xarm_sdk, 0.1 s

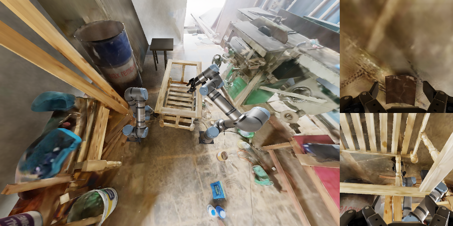R 362 -166 657, -1 61 -79, -100 0 1, 87. L 384 257 15, 15 -19 -97, 76 65 -1, 87. Camera -329 -19 1390, 49 2 -87, 3 -100 -1
right.set_servo_cartesian([361.8, -165.7, 657.3, 179.4, 37.4, -90.4])
right.set_gripper_position(845)
left.set_servo_cartesian([384.0, 256.8, 14.7, -179.6, 14.1, 130.6])
left.set_gripper_position(847)

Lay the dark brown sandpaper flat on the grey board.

right.set_servo_cartesian([361.9, -165.6, 657.4, 179.4, 37.4, -90.4])
right.set_gripper_position(850)
left.set_servo_cartesian([385.7, 255.8, 11.6, -179.7, 14.2, 130.6])
left.set_gripper_position(846)
